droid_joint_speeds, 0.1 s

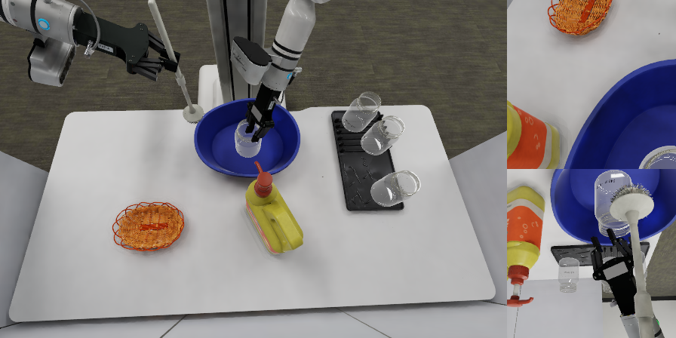R joints 19 74 -104 -78 128 74 91, 314 -112 329, 8 91 -42, -100 8 0, 15. L joints -56 -93 153 94 -37 -52 -22, 350 34 132, 35 -30 -89, -89 -42 -21, 26. Camera 648 13 650, -36 3 -93, 4 100 2

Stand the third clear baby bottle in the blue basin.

[0.00, 0.00, 0.00, 0.00, 0.00, 0.00, 0.00, 1.00, -0.07, 0.10, -0.07, 0.17, -0.10, -0.12, -0.03, 0.56]
